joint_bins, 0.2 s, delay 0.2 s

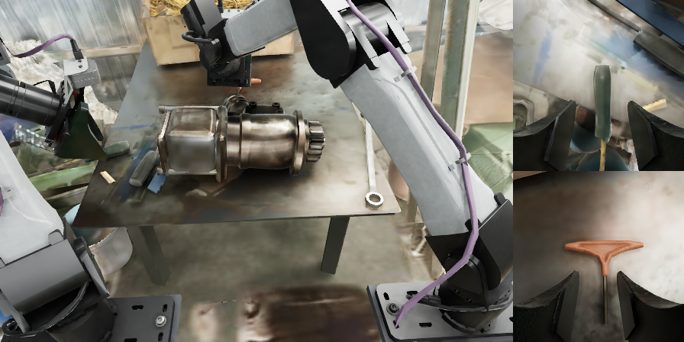R joints 35 143 111 -9 38 28, 554 53 29, 85 -15 -51, -18 -98 0, 43. L joints 31 114 74 -60 49 105, 331 305 35, 29 -71 -64, -93 -36 -1, 59. Camera -181 24 428, 73 -2 -69, -5 -100 -2

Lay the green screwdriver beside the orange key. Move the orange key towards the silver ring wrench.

128 128 129 128 128 128 123 128 128 129 128 128 128 171
